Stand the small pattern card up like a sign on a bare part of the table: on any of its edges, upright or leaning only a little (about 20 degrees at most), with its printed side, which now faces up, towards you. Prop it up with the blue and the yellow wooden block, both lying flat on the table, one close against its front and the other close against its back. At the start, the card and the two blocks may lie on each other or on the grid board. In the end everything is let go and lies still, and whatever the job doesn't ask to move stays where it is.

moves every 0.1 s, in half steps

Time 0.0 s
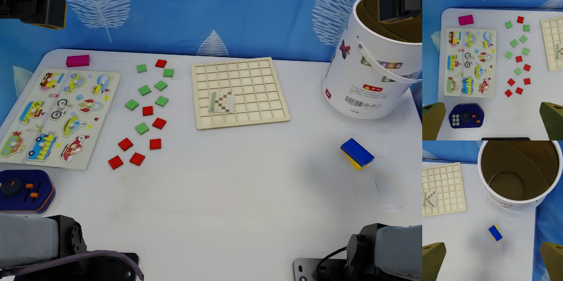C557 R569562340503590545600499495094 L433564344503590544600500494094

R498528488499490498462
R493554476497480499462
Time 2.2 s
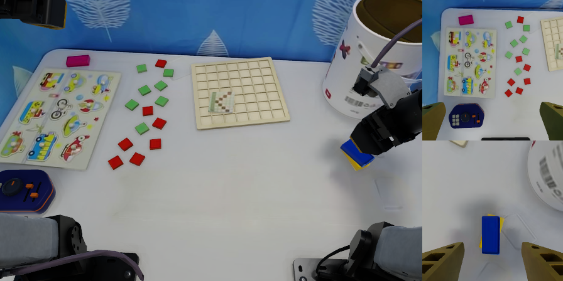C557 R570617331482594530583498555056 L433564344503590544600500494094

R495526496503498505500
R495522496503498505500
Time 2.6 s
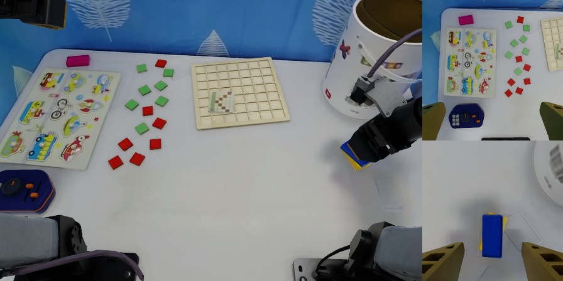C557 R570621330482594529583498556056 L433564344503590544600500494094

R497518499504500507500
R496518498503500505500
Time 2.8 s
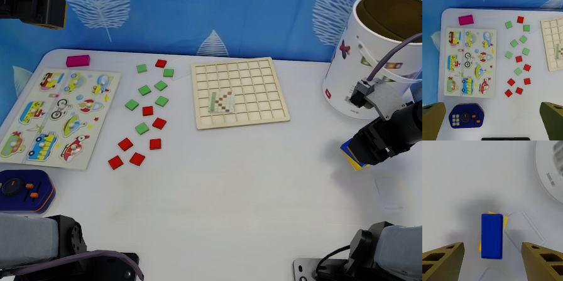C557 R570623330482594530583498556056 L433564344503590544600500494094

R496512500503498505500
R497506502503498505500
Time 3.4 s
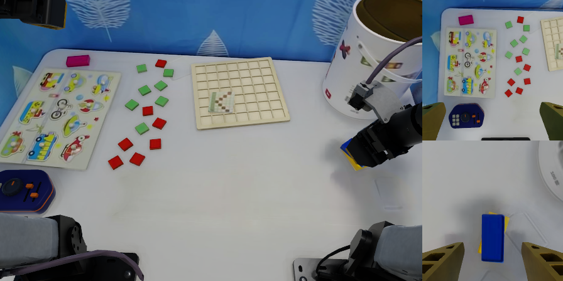C557 R570624330481594530583499556056 L433564344503590544600500494094

hold
hold
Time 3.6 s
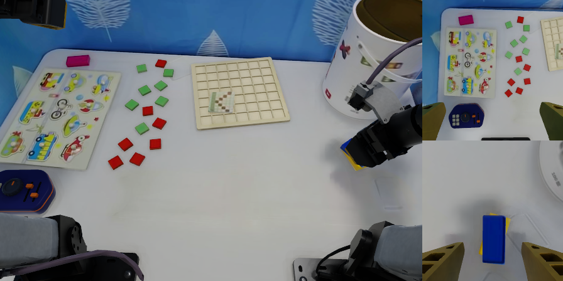C557 R569624330480593530583499556056 L433564344503590544600500494094

hold
hold
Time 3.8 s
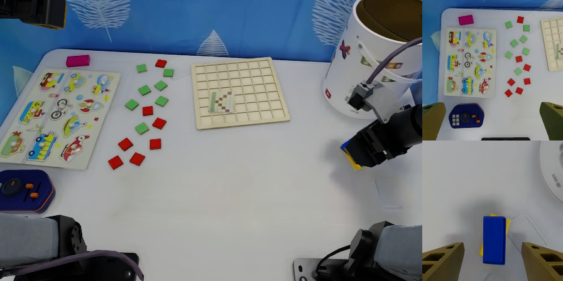C557 R569624330480593531583500556056 L433564344503590544600500494094

hold
hold
R503512498
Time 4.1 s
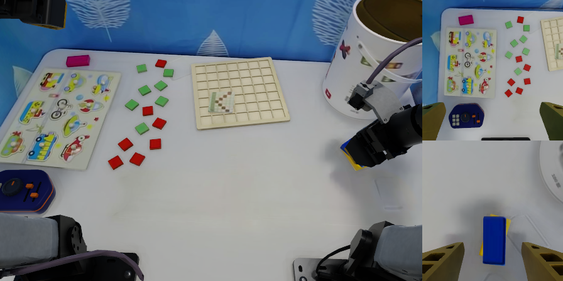C557 R569624330480593531583499556056 L433564344503590544600500494094

R503520498
R502526495498502501500
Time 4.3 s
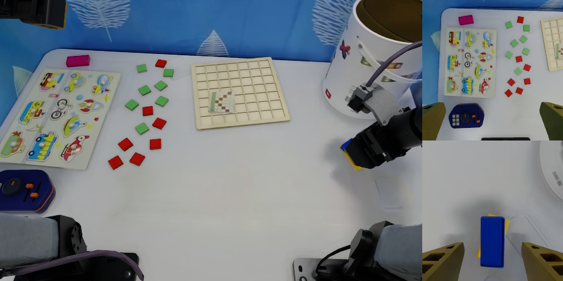C557 R570626330480593531583499556056 L433564344503590544600500494094

R500516496
R501514497
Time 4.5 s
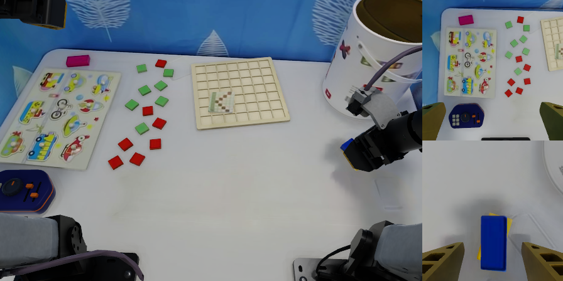C557 R570627330480593531583500556056 L433564344503590544600500494094

R502514499
R501516497
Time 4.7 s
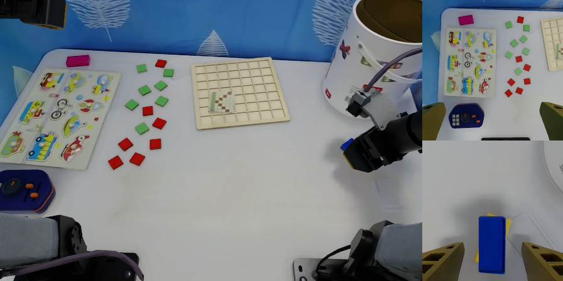C557 R570628330480593531583499555056 L433564344503590544600500494094

R500518496498502501500
R501516497
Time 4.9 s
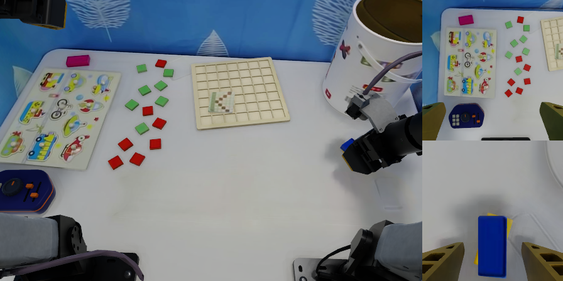C557 R570630329480593531583499555056 L433564344503590544600500494094

R499512498
R499506498
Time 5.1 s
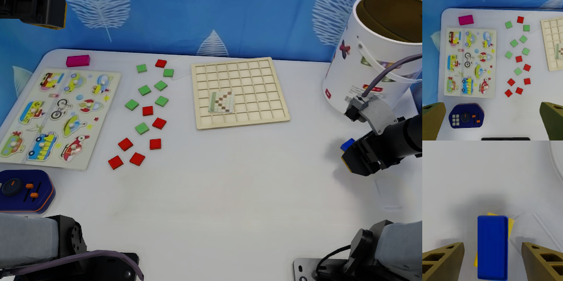C557 R570631329480593531584500555056 L433564344503590544600500494094

hold
hold
hold
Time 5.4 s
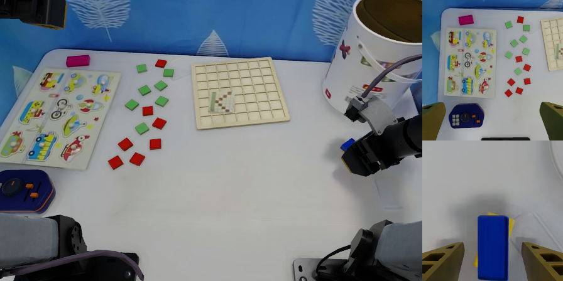C557 R570631329480593531584500555056 L433564344503590544600500494094

R500500500500502500460
R500500500500502500460
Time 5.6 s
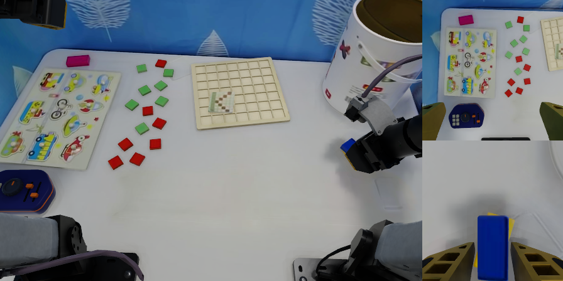C557 R570631329480593531584500555031 L433564344503590544600500494094

R500500500500502500480
R500498500500502500487
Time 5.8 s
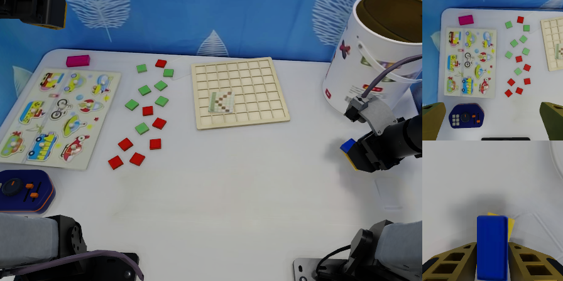C557 R570631329480593531584500555027 L433564344503590544600500494094

R500498500500502500487
R500498500500500500487
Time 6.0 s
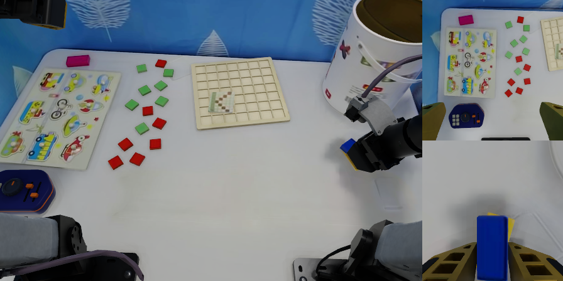C557 R570631329480593531584500555027 L433564344503590544600500494094

hold
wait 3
R500482500
